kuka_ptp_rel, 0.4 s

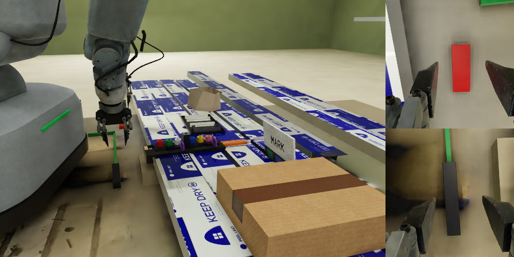R joints 8 79 -107 105 65 -29 12, 163 73 116, -9 34 -94, 97 23 0, 48. L joints -5 2 114 -86 -12 -13 14, 80 525 95, 4 -21 -98, -98 -19 0, 47. Camera 379 -722 448, 1 94 -34, 100 -1 0

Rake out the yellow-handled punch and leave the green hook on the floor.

R: PTP_REL {A1 -1.48, A2 1.68, A3 0.09, A4 -1.44, A5 0.16, A6 -0.93, A7 0.80}
R: GRIP(47.7)
L: PTP_REL {A1 0.24, A2 -0.17, A3 0.12, A4 1.94, A5 -0.21, A6 -1.90, A7 0.01}
L: GRIP(48.4)
